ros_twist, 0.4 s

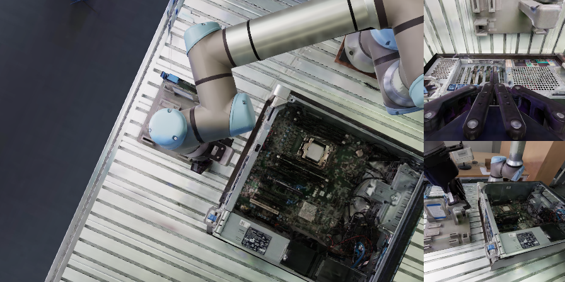R 452 -276 199, 1 34 -94, -100 3 0, 0. Camera 481 -278 1494, -4 -2 -100, -40 92 0

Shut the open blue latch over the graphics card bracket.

twist: {linear: {x: 0.000, y: 0.001, z: 0.000}, angular: {x: 0.00, y: 0.00, z: 0.00}}
gripper: {position: 0.069}
